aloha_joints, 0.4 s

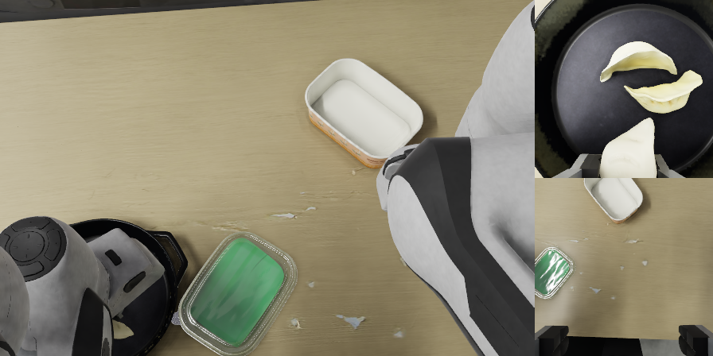R joints 0 -37 1 -159 0 120 44, 330 -216 315, -2 -1 -100, 3 -100 1, 78. L joints 3 8 -8 -170 -4 176 8, 306 200 62, -3 -2 -100, 60 -80 0, 24. Camera 85 11 962, 41 -4 -91, -10 -100 0
[0.059, 0.145, -0.138, -2.959, -0.071, 3.080, 0.141, 0.31, 0.005, -0.651, 0.013, -2.768, 0.000, 2.098, 0.770, 1.00]

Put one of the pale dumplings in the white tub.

[0.084, 0.030, -0.335, -2.827, -0.128, 2.811, 0.271, 0.28, 0.005, -0.651, 0.013, -2.768, 0.000, 2.098, 0.770, 1.00]
